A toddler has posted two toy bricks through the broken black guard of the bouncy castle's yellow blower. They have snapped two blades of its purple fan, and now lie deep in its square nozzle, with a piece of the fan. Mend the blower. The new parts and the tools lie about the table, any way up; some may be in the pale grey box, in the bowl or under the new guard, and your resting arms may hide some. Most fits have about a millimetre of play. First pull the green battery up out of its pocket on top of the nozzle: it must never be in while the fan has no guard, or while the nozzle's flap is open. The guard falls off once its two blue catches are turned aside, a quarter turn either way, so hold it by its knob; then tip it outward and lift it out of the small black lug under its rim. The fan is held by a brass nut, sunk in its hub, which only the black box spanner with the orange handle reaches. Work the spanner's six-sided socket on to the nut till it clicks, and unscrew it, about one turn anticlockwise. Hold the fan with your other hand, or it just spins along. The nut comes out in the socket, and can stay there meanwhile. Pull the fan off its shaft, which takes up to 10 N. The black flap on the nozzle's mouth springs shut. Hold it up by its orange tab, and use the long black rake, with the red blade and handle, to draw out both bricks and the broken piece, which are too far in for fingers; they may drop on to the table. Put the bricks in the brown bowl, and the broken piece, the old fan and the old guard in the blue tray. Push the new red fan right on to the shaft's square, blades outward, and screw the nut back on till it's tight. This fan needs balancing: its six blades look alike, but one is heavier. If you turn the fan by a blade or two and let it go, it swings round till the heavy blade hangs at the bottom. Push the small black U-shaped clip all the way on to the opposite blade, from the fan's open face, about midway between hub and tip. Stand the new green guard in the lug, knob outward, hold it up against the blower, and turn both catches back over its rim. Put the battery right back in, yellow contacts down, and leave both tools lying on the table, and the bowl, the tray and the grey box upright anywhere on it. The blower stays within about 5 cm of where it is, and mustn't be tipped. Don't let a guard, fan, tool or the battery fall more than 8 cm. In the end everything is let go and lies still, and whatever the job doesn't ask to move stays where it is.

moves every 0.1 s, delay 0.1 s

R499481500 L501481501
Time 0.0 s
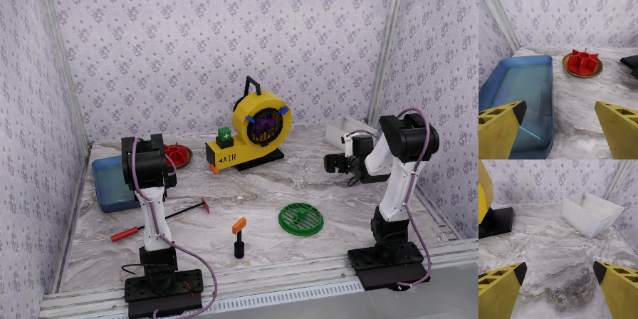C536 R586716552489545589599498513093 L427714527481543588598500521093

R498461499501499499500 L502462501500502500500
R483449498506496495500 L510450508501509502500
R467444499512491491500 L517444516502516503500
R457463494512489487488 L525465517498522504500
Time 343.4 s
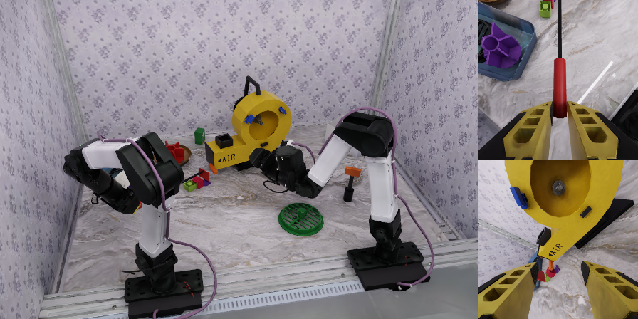C536 R515702536451517585557581516060 L426710477537586535575495434018

R533477493495503531507 L533534505515510490490
R533478492495503531505 L531534508515509491490
R532480492495503530507 L526534509512507493490
R530482491496502527500 L521533509509505495490
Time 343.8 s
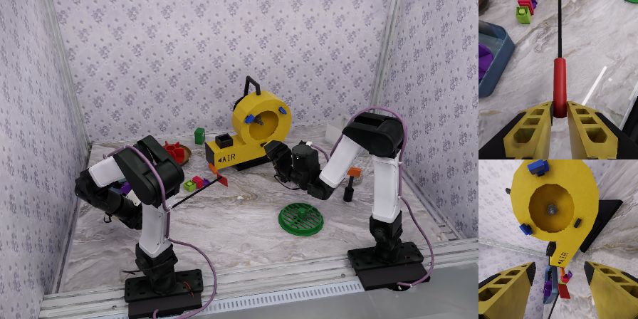C536 R525698536453510588533594507069 L434720476546579540569496428018

R524484491497501523500 L517528509507503496490
R522485491497501520500 L512522508506502496490
R520487491498501518500 L510518506504501496490
R519489491498501516500 L509516504503500496490
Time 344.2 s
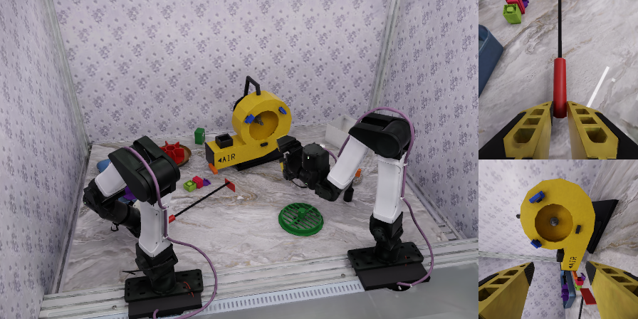C536 R531694537455504589513599502071 L436727478547577542567500426018

R517493490498500513500 L511514502502500495490
R516494490499500511500 L512513501501500494490
R512495490500499508500 L513513500500500494490
R509496491501499505500 L513514499500500494490
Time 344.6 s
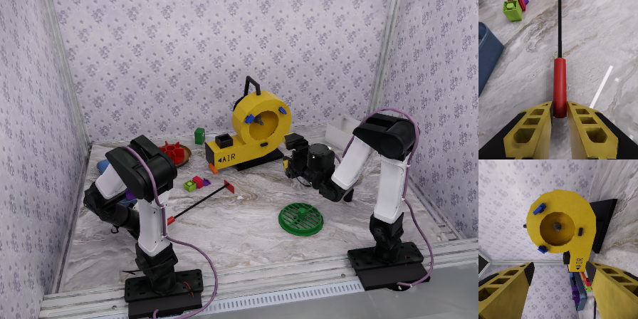C536 R534692537457502590502600499071 L435729479546577544567502425018

R507497490501498503500 L514515499499499493490
R507498490 L513514499499499493490
R507499490 L513511498499499493490
R507499490 L513508498500499494490
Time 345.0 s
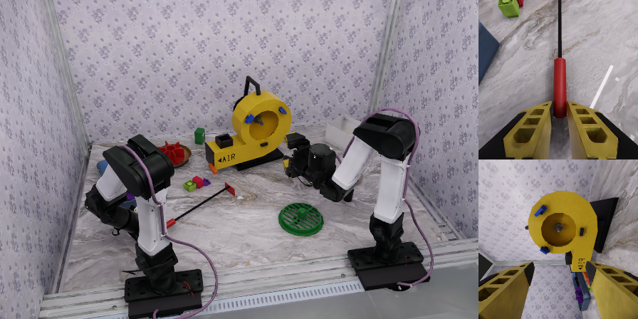C536 R534692537457501590500600499071 L436731479546577543566502425018

R506499490 L513507498499499493490
R506499490 L514506497499499493490
R506499490 L513506497499499493490
R506499490 L513506497499499493490
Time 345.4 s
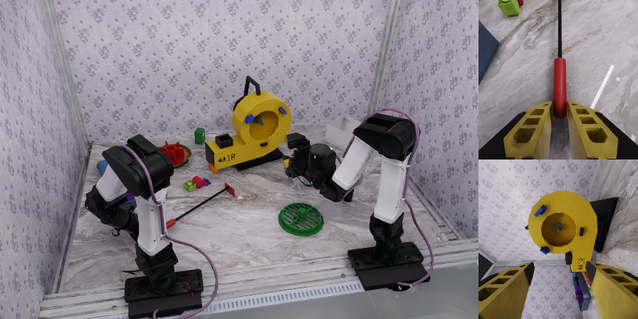C536 R534692537457501590500600499071 L436732479546577544566503425018

R506499490 L513506497499499493490
R506499490 L513506497499499493490
R505498492 L513506497499499493490
R502496495 L512505498499499494490
R500498497 L508502500500499496490
